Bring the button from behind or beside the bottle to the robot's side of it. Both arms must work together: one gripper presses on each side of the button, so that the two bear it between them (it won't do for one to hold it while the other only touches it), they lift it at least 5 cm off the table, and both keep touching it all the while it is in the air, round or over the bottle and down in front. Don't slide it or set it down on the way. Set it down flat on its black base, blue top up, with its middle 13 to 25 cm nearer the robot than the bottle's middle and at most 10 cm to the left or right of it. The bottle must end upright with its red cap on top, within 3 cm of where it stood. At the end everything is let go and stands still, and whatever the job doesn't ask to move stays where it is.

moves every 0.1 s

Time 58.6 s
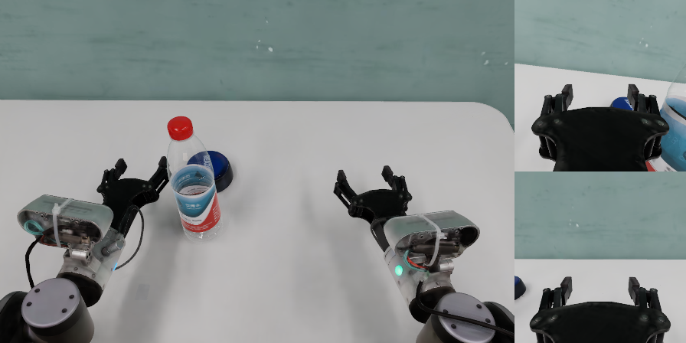C547 R537620365481505598402490481066e572607224 L451616370516506599402517515067e435601226

R494502503497499502474 L501502503497501498474
R488503506494498504474 L501504505494502496474
R473504512488496509483 L501504511488504491484
R461505517483494513500 L501507516483505487500
R452504522480493516500e484500539 L501506521481506485500
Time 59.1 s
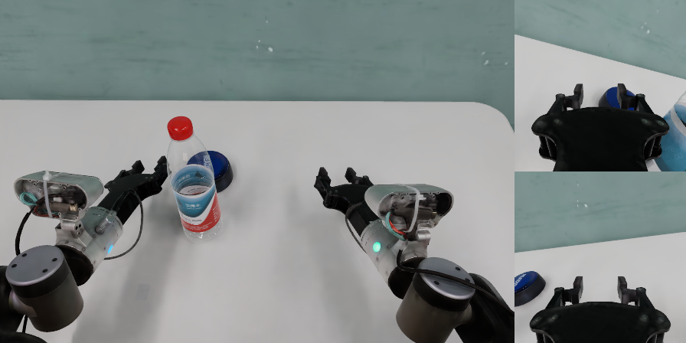C547 R524624370472524593407470480041e566607232 L454621374526524594408536516041e434599233

R449507525477493517500e484496548 L502509523478507483500
R447507526477492516500 L502509524477507482500
R446506526477492516500 L502510524477507482500
R452507525478493516500 L504512520479506484500
R455506525479493515500e485475556 L505512517481505486500
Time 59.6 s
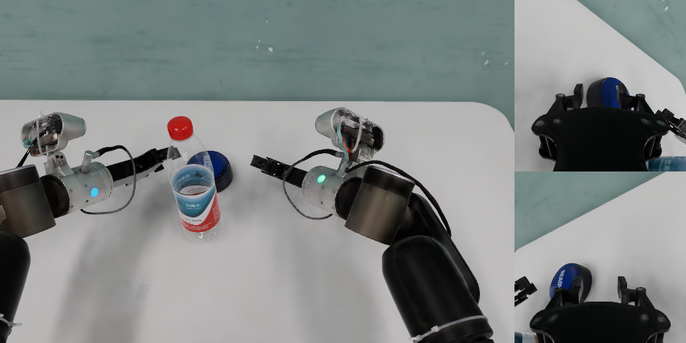C547 R497630381448548571424436488041e554601256 L457628384549548573426567505041e432593255

R464506520482495512500e495475550 L507511511485504489500
R473505517487496508500 L507510506489503493500
R481504511491497505500 L507508502493502496500
R486502507494498504500 L505505502496502497500
R494500504497499502500e505492512 L504502501
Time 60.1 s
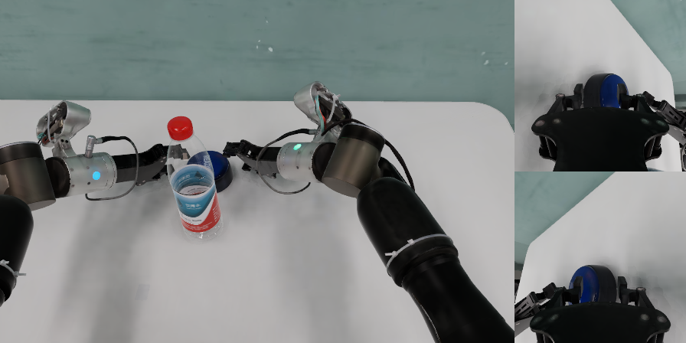C547 R486631387438552558434425497041e551592273 L460632386558552563434575498041e431587266

R498500501e507497506
R502502501
hold
hold
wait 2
R498502500 L502502500
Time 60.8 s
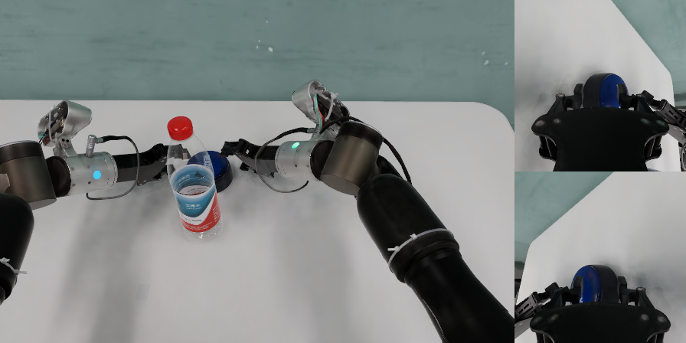C547 R485632387438553558434425497041e552591274 L460632386558553562434575498041e432586267

R495504500 L505503500
R491505499 L509504500
R487504498e504497505 L512506500
R489502498e506497506 L510505499
R495504499 L508504499
